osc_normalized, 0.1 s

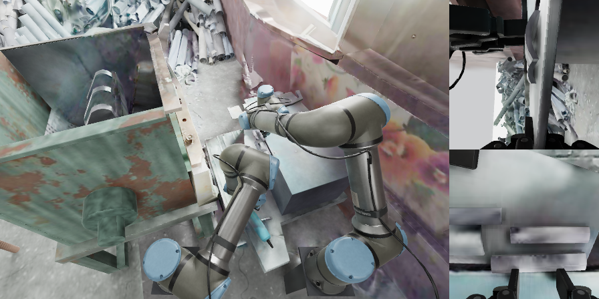R 704 -126 11, 5 -7 -100, 95 30 3, 40. L 607 -34 -12, 100 8 4, 4 -3 -100, 7. Camera -127 66 920, 62 3 -79, 1 -100 -3

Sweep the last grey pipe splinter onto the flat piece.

[-0.007, 0.015, -0.003, 0.000, 0.000, 0.000, 0.09, 0.000, 0.000, 0.000, 0.000, 0.000, 0.000, 1.00]
